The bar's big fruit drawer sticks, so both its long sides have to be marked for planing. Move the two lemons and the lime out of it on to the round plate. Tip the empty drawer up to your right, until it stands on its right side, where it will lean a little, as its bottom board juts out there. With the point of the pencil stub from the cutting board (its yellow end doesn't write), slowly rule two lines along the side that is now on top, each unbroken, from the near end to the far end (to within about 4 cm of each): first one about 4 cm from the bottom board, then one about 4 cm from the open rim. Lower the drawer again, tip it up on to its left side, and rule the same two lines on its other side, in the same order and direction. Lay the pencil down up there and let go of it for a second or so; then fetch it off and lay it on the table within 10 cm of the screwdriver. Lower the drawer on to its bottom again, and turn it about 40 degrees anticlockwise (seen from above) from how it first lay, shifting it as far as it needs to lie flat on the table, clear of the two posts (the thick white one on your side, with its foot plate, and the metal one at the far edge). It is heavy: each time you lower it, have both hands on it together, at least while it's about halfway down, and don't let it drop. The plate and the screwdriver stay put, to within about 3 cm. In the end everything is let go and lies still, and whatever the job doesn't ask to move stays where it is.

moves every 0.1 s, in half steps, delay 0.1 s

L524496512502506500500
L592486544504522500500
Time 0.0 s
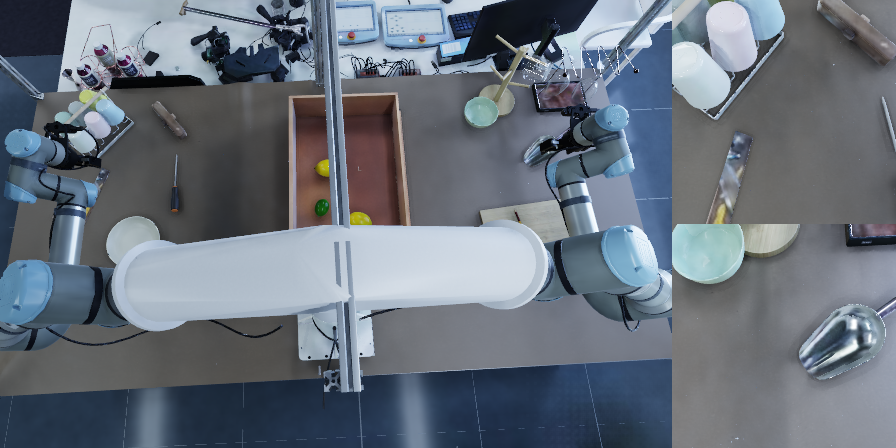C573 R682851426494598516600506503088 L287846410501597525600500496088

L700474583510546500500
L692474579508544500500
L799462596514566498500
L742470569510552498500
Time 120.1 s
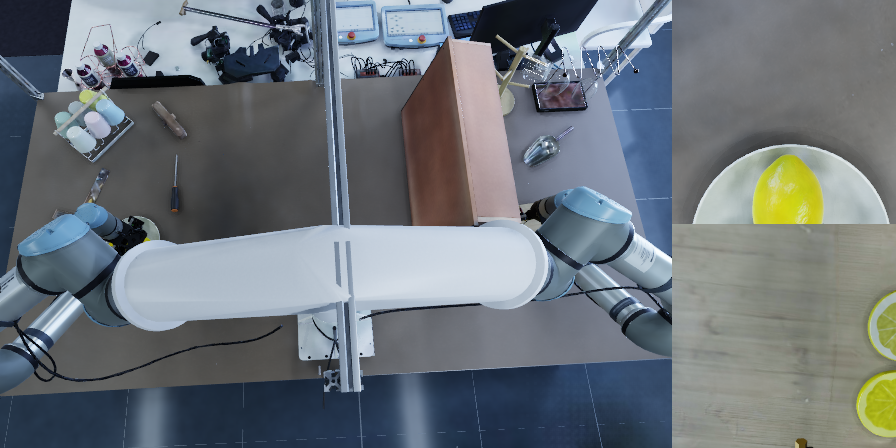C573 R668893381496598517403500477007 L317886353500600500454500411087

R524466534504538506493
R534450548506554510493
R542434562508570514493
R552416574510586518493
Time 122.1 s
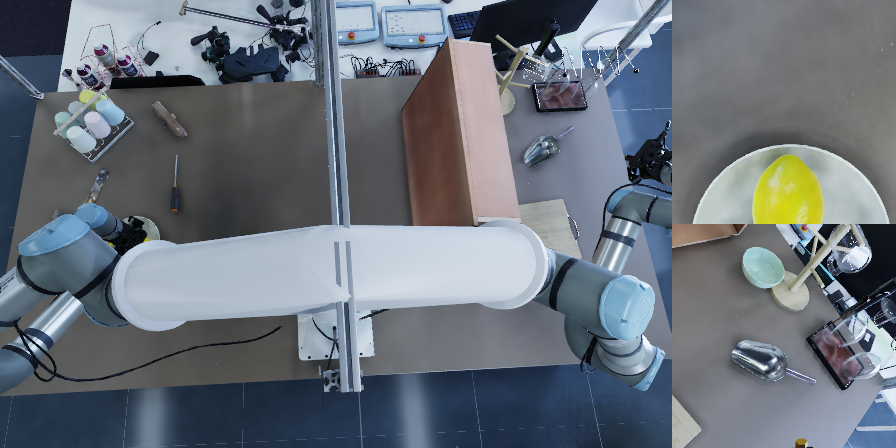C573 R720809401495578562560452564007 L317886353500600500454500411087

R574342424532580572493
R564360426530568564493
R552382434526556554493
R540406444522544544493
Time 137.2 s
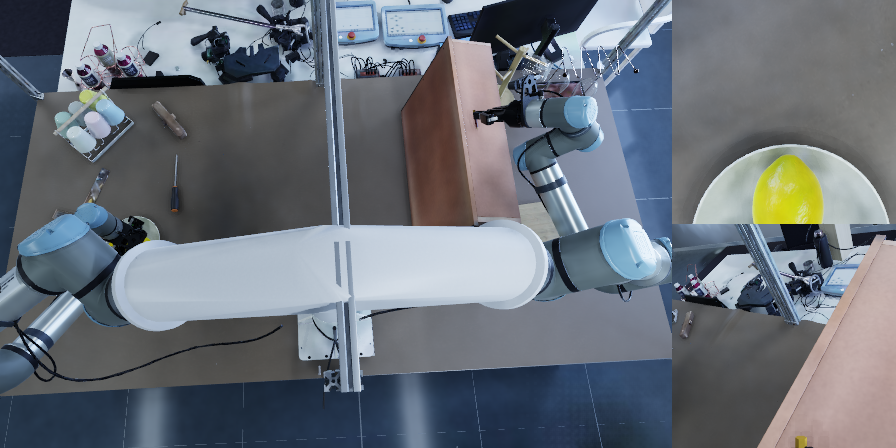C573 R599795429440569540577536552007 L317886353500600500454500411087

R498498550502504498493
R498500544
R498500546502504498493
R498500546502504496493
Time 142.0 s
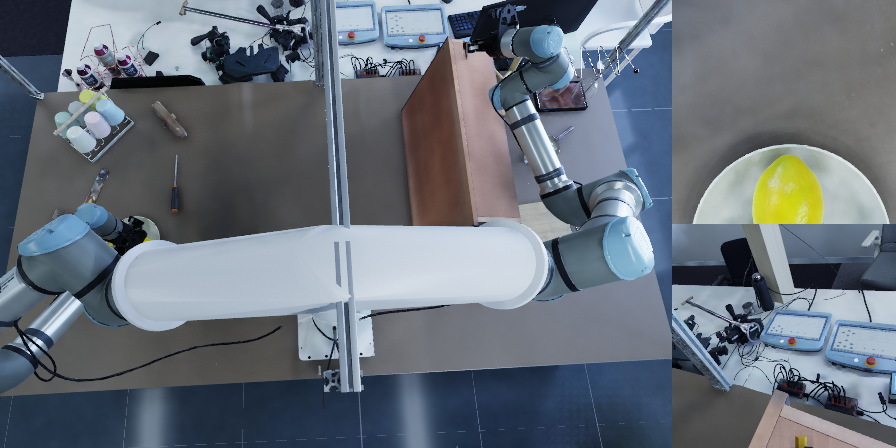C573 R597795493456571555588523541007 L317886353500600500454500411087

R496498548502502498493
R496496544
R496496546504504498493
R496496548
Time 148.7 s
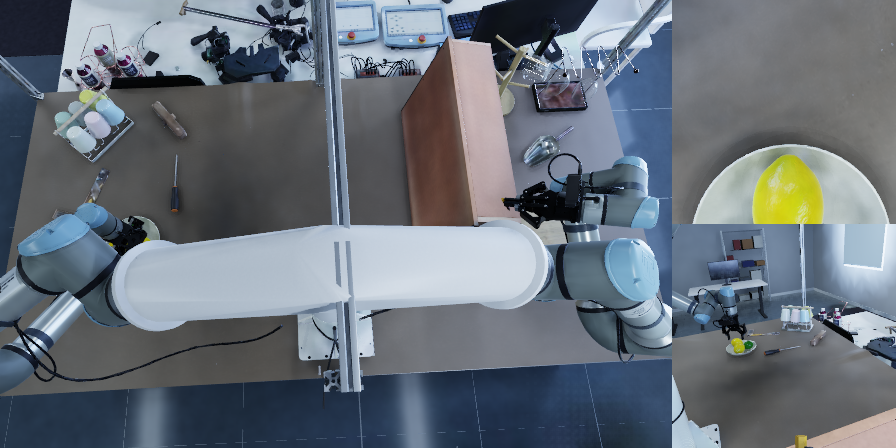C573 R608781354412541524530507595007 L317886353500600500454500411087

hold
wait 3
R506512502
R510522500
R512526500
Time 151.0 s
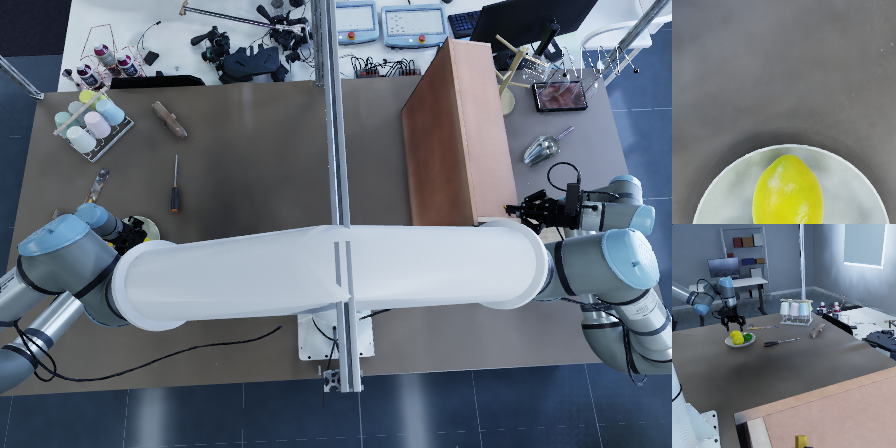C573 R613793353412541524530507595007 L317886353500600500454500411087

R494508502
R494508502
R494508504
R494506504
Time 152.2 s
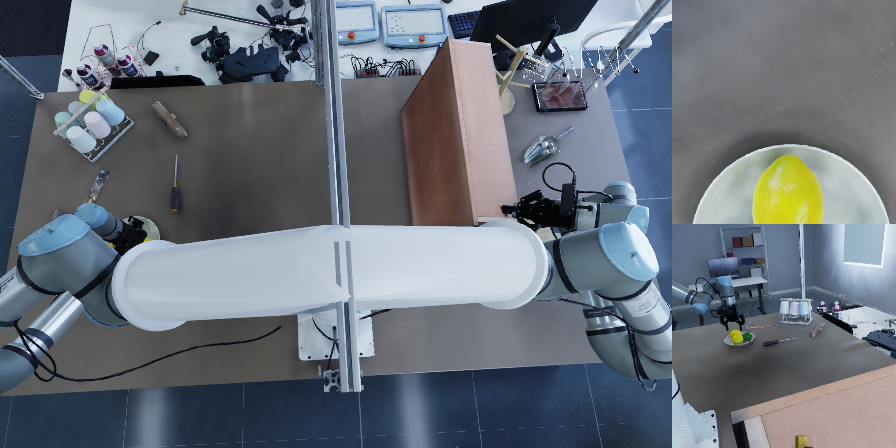C573 R611795354412541525530507595007 L317886353500600500454500411087

R494506502
R494504502
R496504502
hold
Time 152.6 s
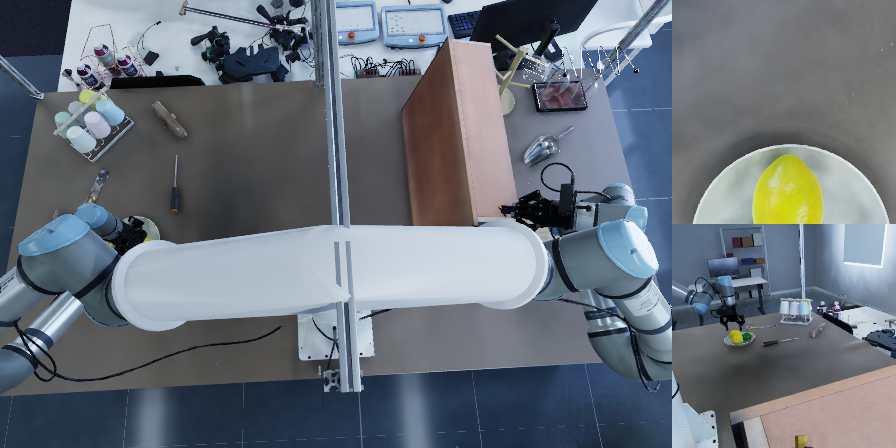C573 R611796354412541525530507595007 L317886353500600500454500411087

hold
hold
hold
R500502512
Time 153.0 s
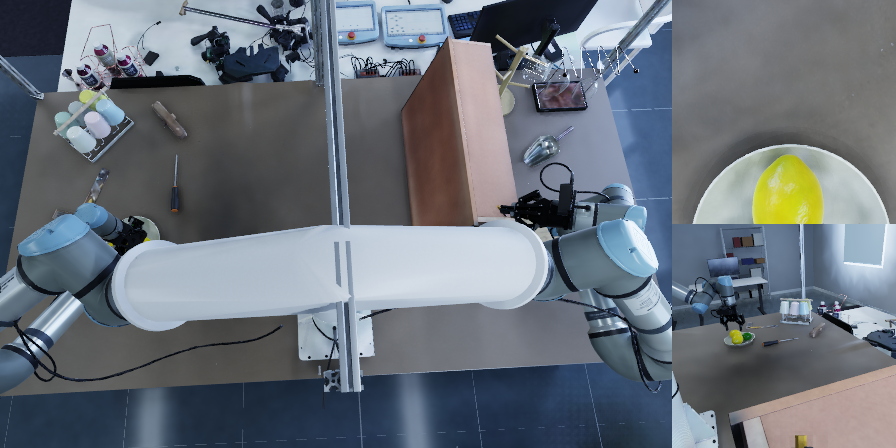C573 R611796354412541525530507595007 L317886353500600500454500411087

R500502524
R500500536498502500493
R500500538
R500500542498504502493
R500500546
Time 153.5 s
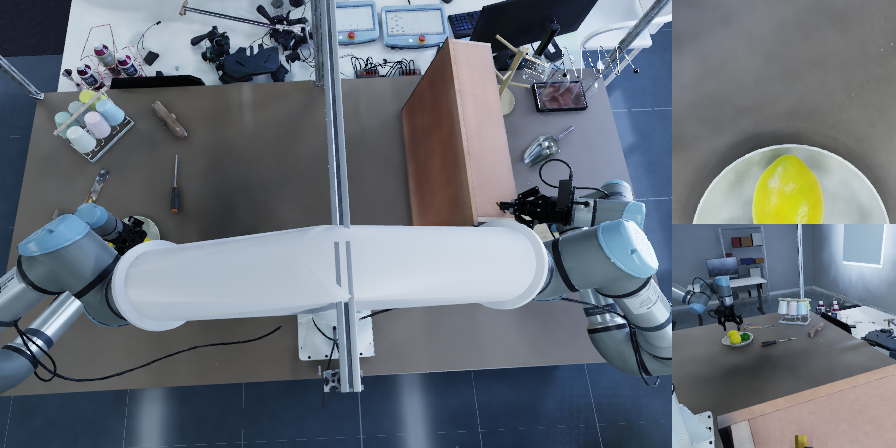C573 R610796358412541525530507595007 L317886353500600500454500411087

R500500548500506502493
R500500546
R498500546
R498500548500506502493
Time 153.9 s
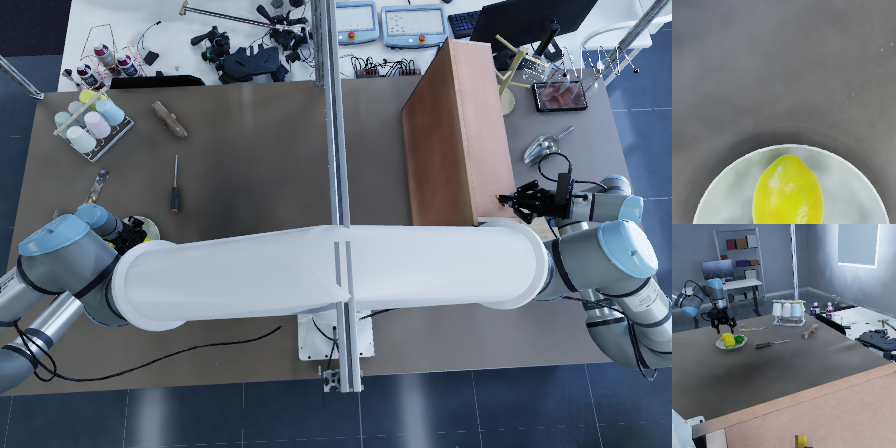C573 R610796363412540526532508594007 L317886353500600500454500411087

R498500548
R498500544
R498500546500504502493
R500500546
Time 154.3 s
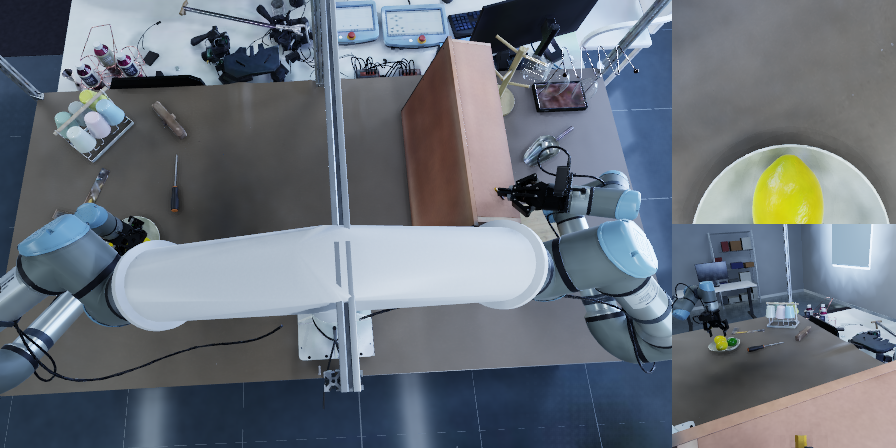C573 R610796368413540528534508594007 L317886353500600500454500411087

R500500550500504502493
R500500546
R500500546500506502493
R500500548
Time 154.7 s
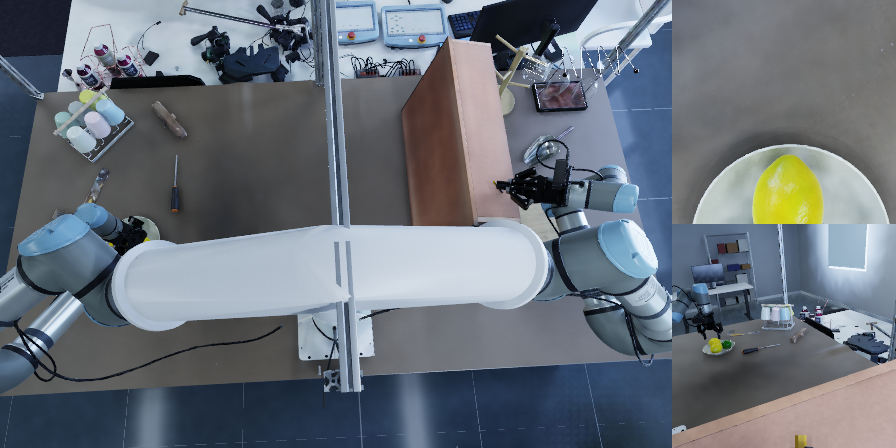C573 R610796373413539529535508593007 L317886353500600500454500411087

R498500548500506502493
R498500544
R498500546
R498500546500504502493
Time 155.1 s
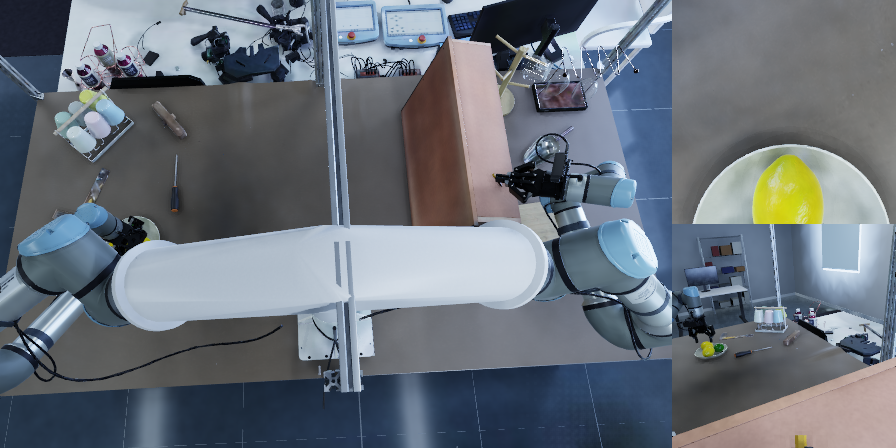C573 R610796379413538531537509593007 L317886353500600500454500411087

R498500548500506502493
R500500546
R500500546
R500500548500504502493
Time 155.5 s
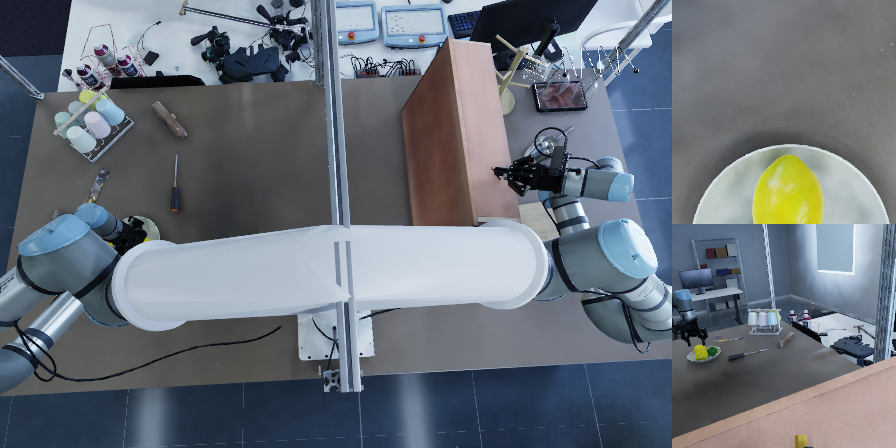C573 R610796384413538533539509592007 L317886353500600500454500411087

R498500548
R500500546500504502493
R500500546
R500500548500506502493
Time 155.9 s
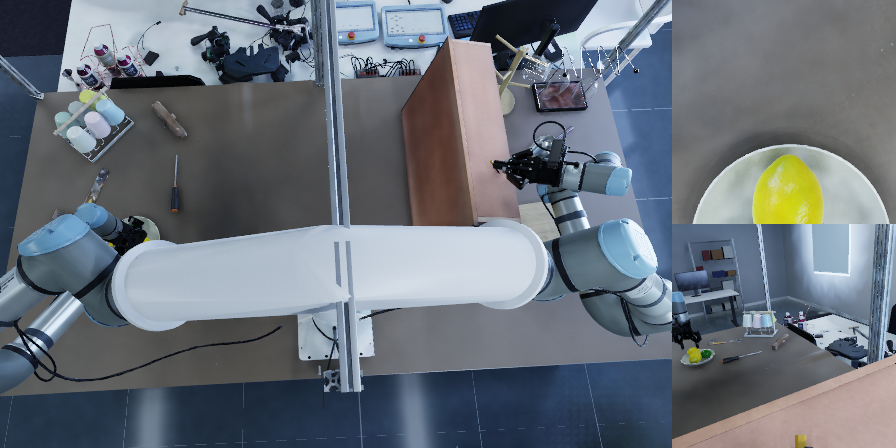C573 R609796390414537534540509591007 L317886353500600500454500411087

R500500550500506502493
R498500546
R498500546
R498500546500504500493
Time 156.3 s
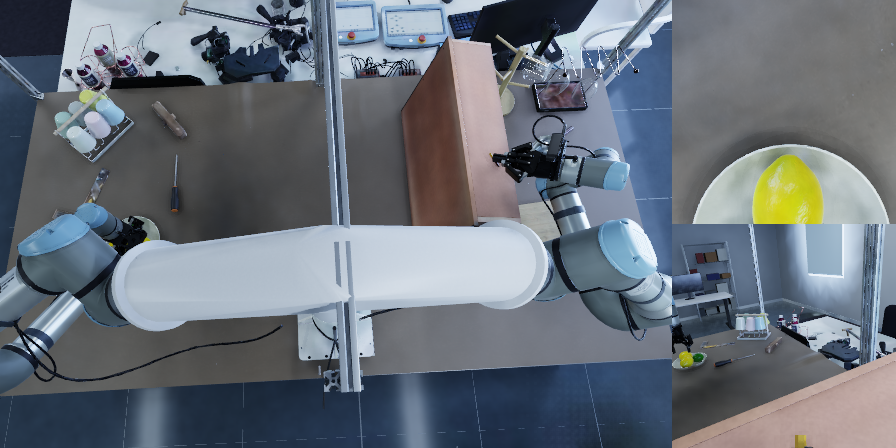C573 R609796396414537536542510590007 L317886353500600500454500411087

R498500548500504502493
R498500544
R498500546500506502493
R498500548
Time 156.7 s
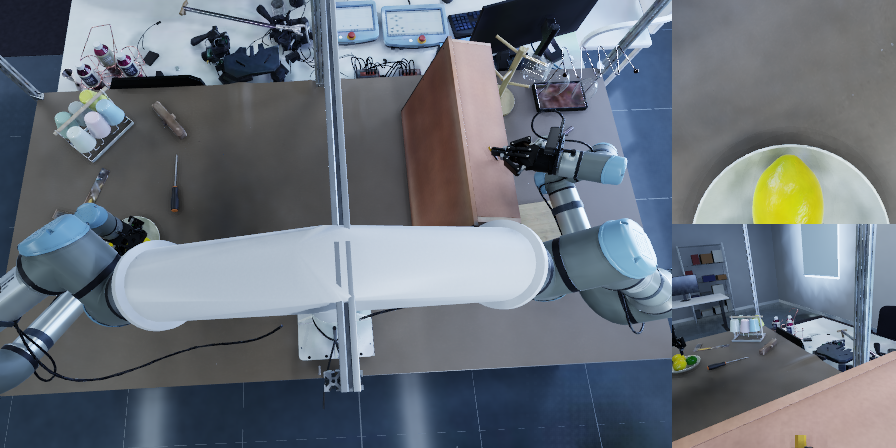C573 R609796401415536537543510590007 L317886353500600500454500411087

R498500550
R498500546500504502493
R500500546500504502493
R500500546
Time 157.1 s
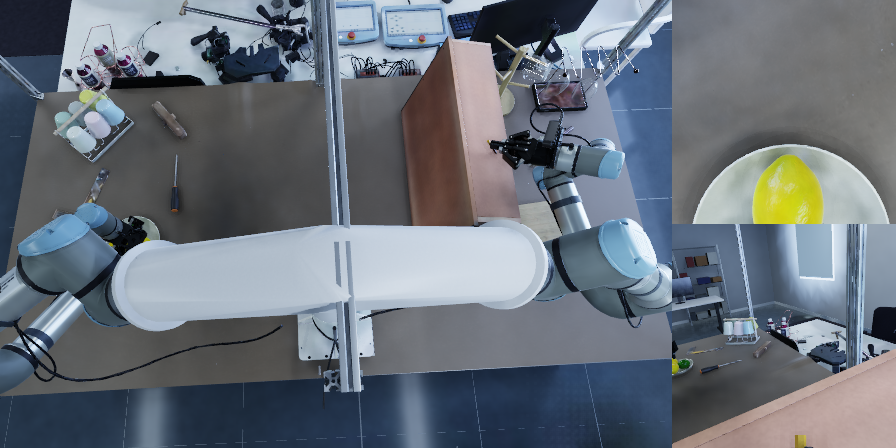C573 R609796406415536539545510589007 L317886353500600500454500411087

R500500548500506502493
R498500544
R498500546
R498500546500504502493
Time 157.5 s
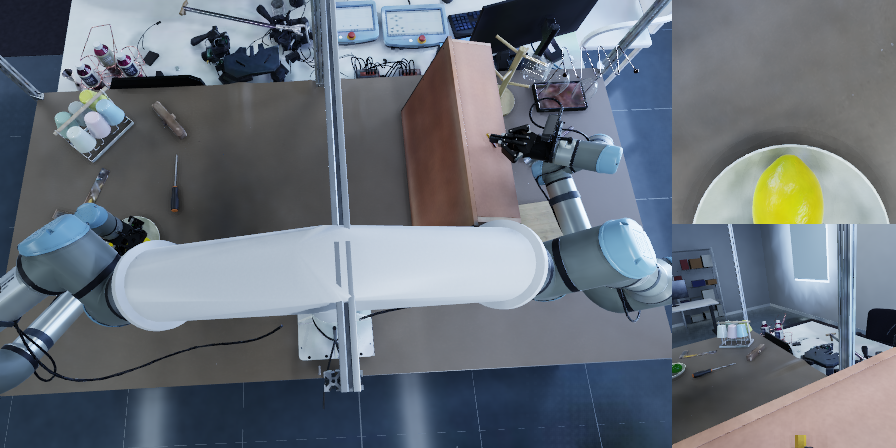C573 R609796411416535540547511588007 L317886353500600500454500411087

R498500548500504502493
R498500546
R498500546500506502493
R498500548
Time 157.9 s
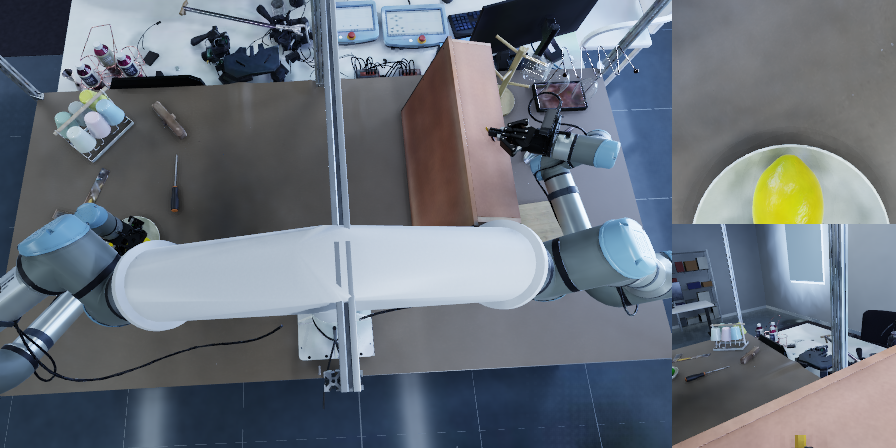C573 R609796416416534542548511587007 L317886353500600500454500411087

R498500548
R498500544500504500493
R498500546500504500493
R498500546500504502493
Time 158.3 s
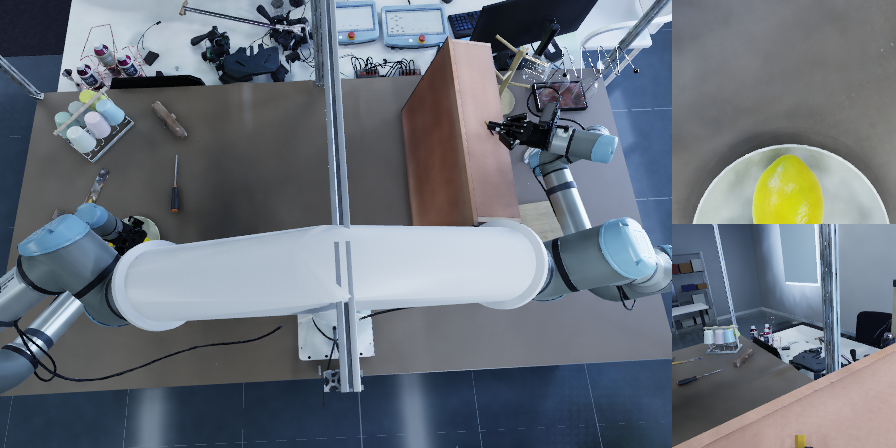C573 R609796422417534544550511586007 L317886353500600500454500411087

R498500550500506502493
R498498546
R498500546
R498500546500504502493
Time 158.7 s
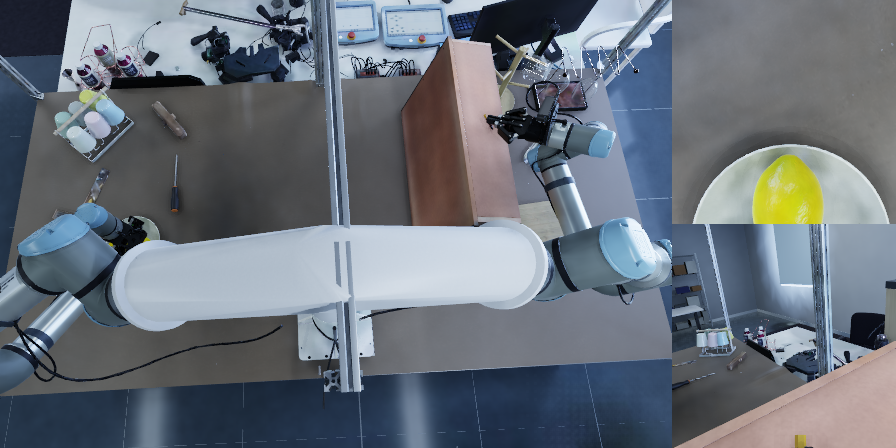C573 R609796427417534545551511585007 L317886353500600500454500411087

R498500548
R498500544500504502493
R498500546
R498500546500506502493
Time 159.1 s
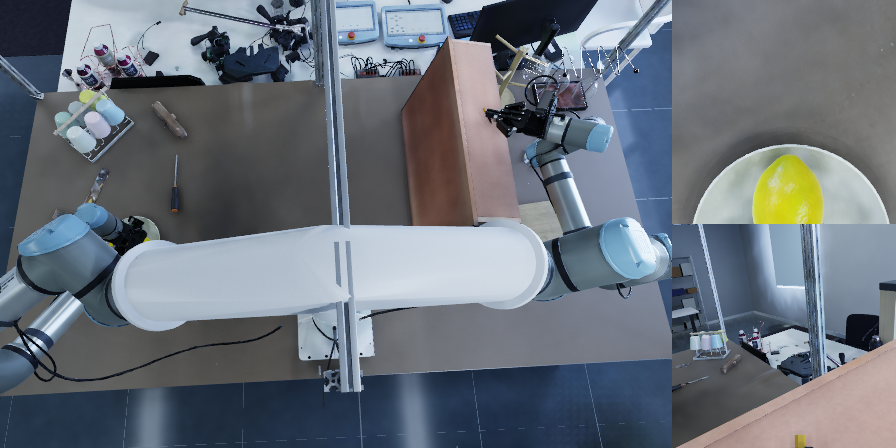C573 R608796432418533547552512584007 L317886353500600500454500411087

R498500550
R498500546
R498500546500504502493
R498500546500504502493
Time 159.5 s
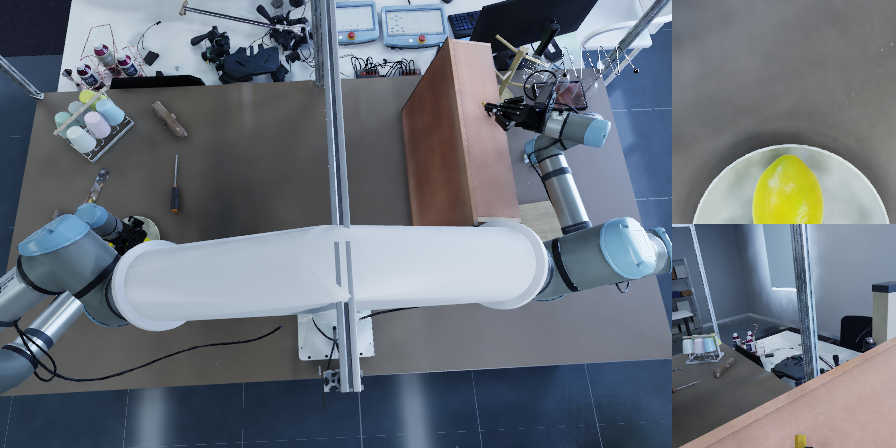C573 R608796438419532548554512583007 L317886353500600500454500411087

R498498548
R498498544500504502493
R498498546500504500493
R498498546500506500493
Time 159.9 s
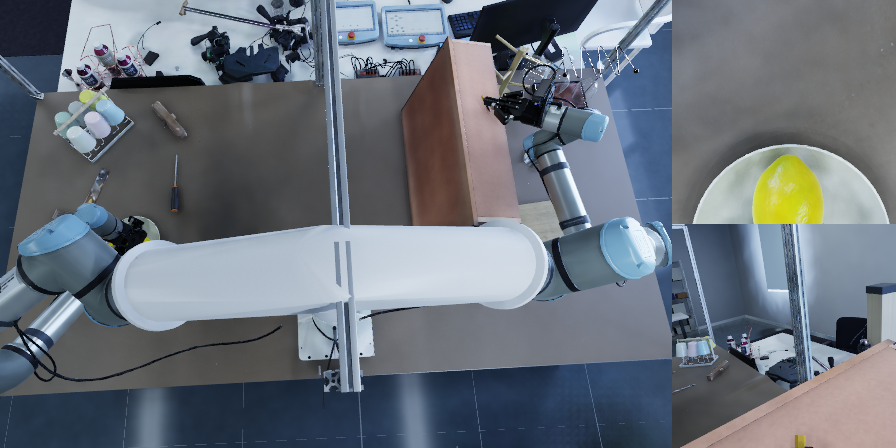C573 R608796444419532550555513582007 L317886353500600500454500411087

R498500548
R498500546
R498500546500504502493
R498500546
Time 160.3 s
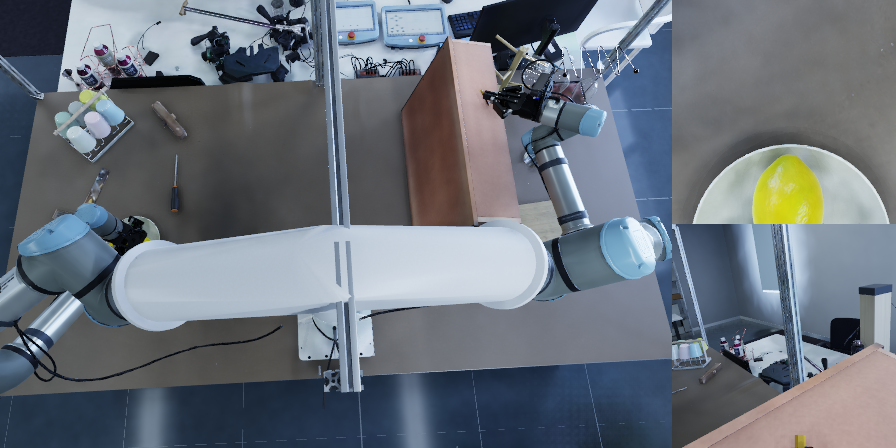C573 R608796448420532551557513581007 L317886353500600500454500411087

R498498548500506502493
R496498544
R496498546
R498500546500504502493
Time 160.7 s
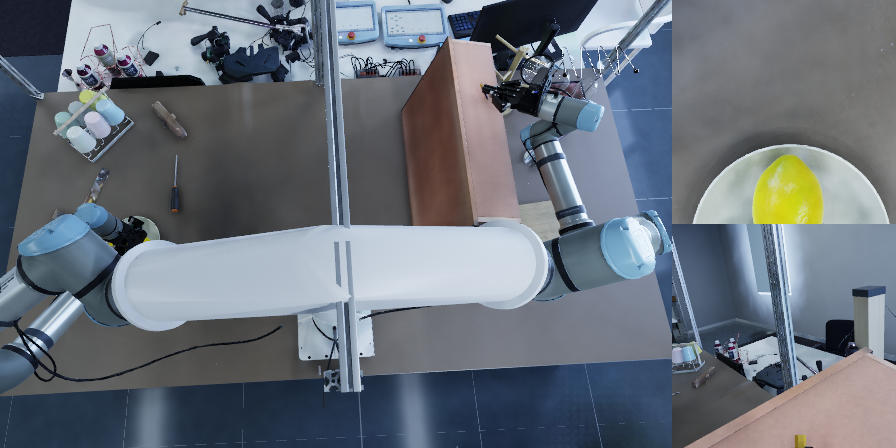C573 R608796454421531553559513580007 L317886353500600500454500411087

R498500548500504502493
R498500544
R496500546500504502493
R496500546
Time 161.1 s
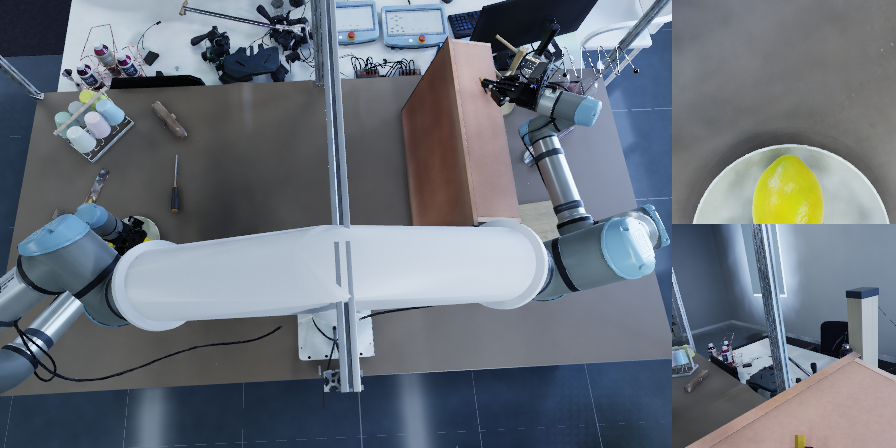C573 R608796460422531554560514579007 L317886353500600500454500411087

R496500548500506502493
R496498544
R498498546
R498498546500504502493
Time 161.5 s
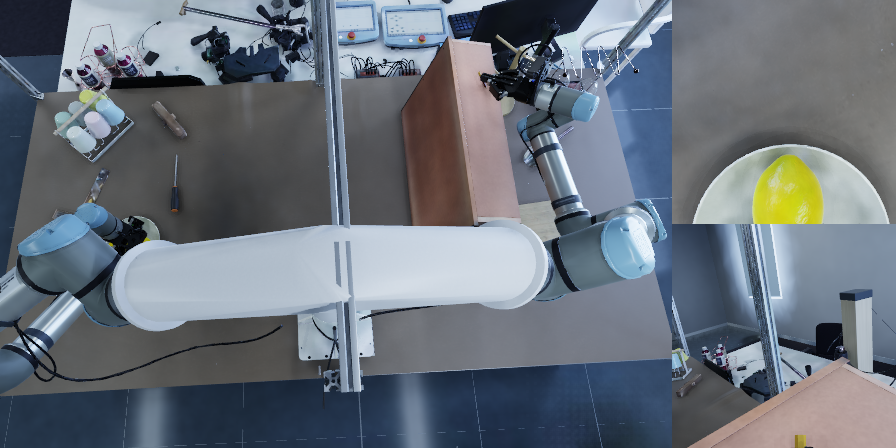C573 R608796464423530556561514578007 L317886353500600500454500411087

R498500548500504502493
R498498544
R498498546502504502493
R496498546
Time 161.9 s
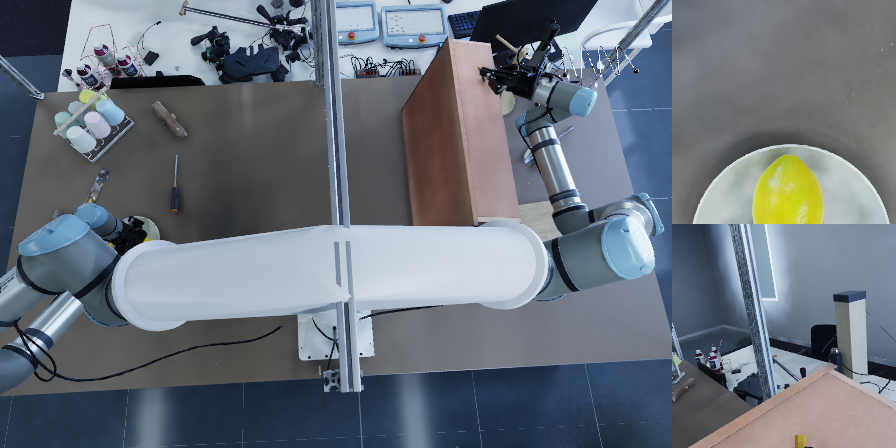C573 R608796470423530557563514577007 L317886353500600500454500411087

R496498548502506502493
R496500544
R496500544
R496500546500504500493
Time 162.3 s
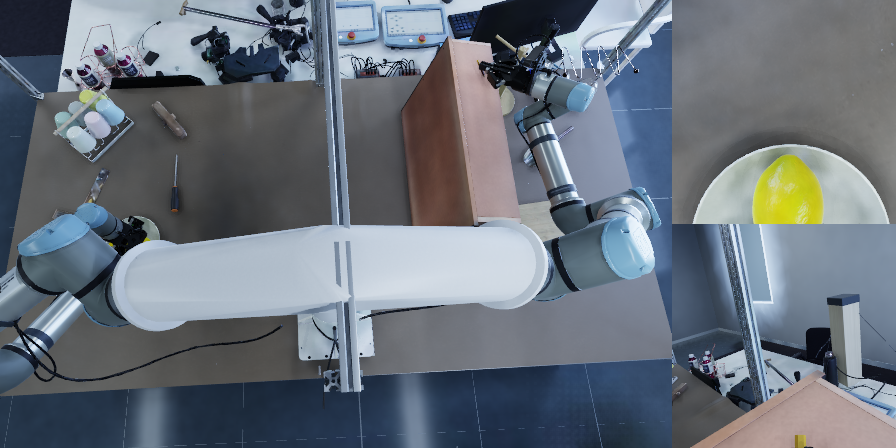C573 R608796475424529559564514575007 L317886353500600500454500411087

R496500548500504500493
R496500544
R496498546500504502493
R498498546
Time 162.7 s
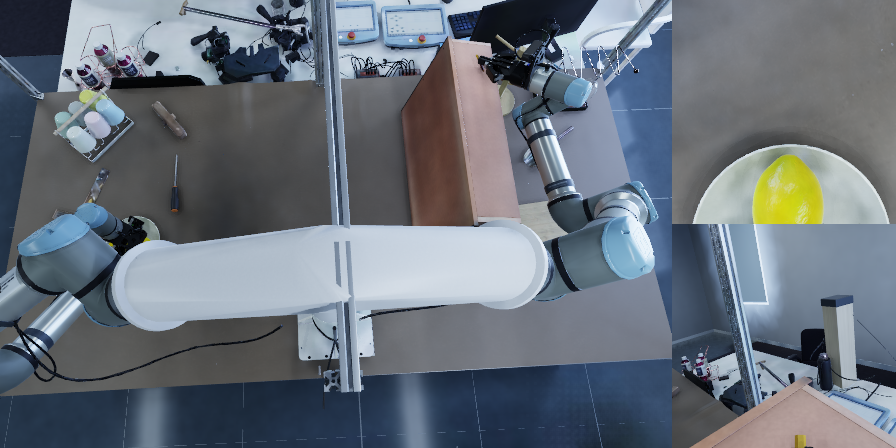C573 R608797481426529560566514574007 L317886353500600500454500411087

R498498548500504502493
R496498544
R496498544500506502493
R496498546
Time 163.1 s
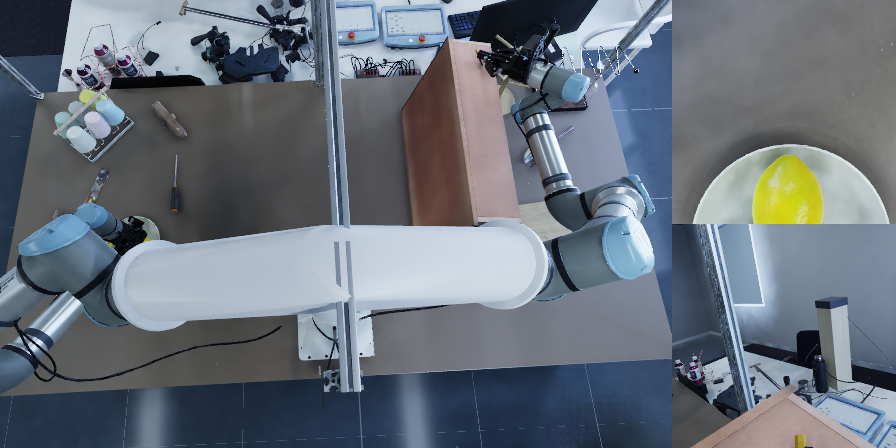C573 R608797486426529561566515573007 L317886353500600500454500411087

R496498548
R496500544500504502493
R496500544502504502493
R496500546
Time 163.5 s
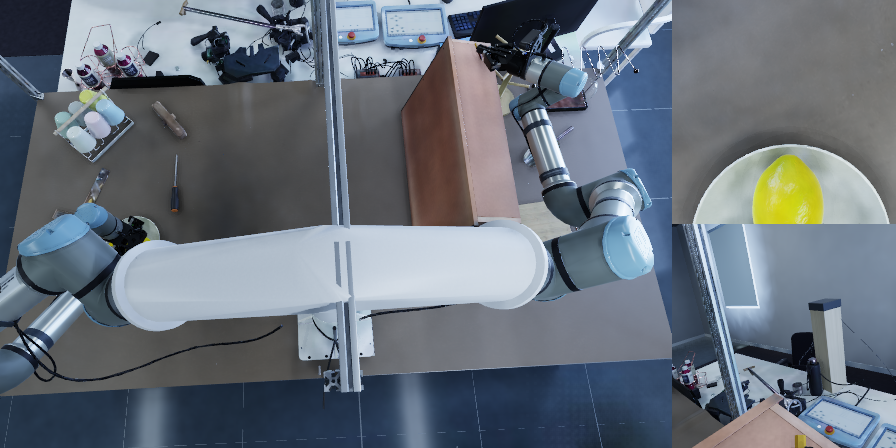C573 R608797491427528563568515572007 L317886353500600500454500411087

R496498548502504502493
R496498544
R496498544500504500493
R496498546500506500493
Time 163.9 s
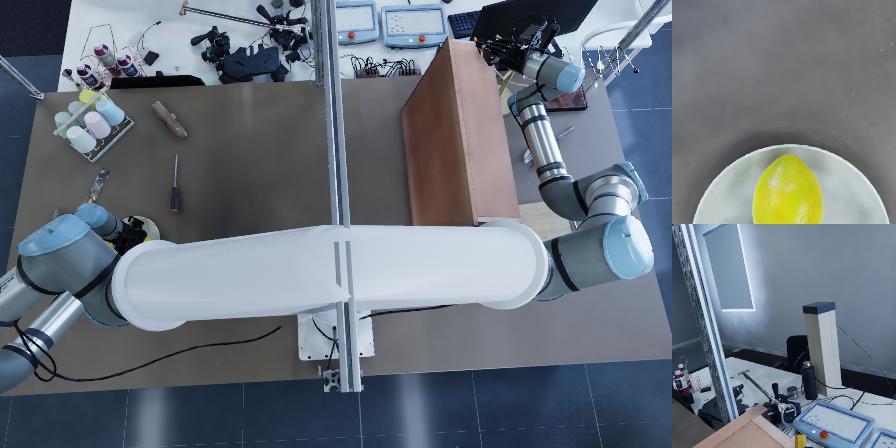C573 R607797496428527564569515571007 L317886353500600500454500411087

R496498548
R496498544
R496500546500504502493
R496498546
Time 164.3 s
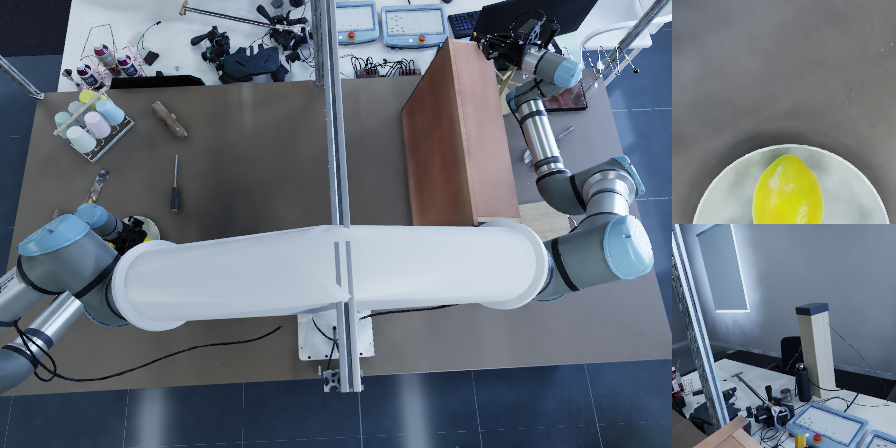C573 R607797502430527566571515569007 L317886353500600500454500411087

R496498546500504502493
R496498544
R498486532
R500476522
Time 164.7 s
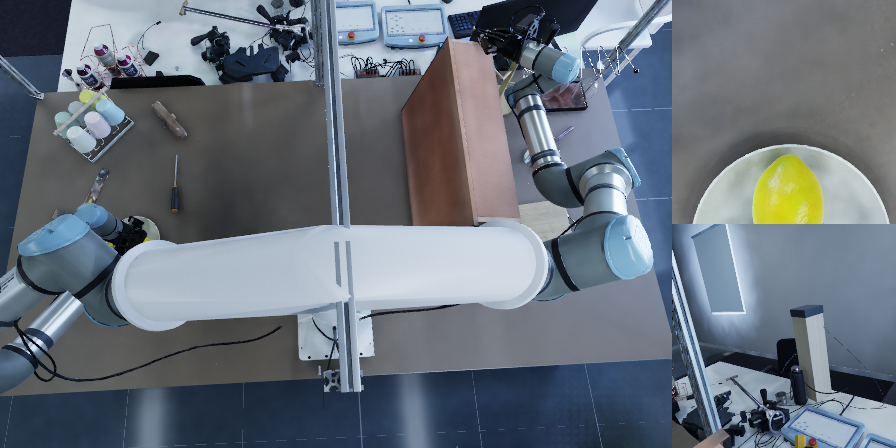C573 R607797507431527567572516568007 L317886353500600500454500411087

R504464512
R506458508
R508454504
R508450502
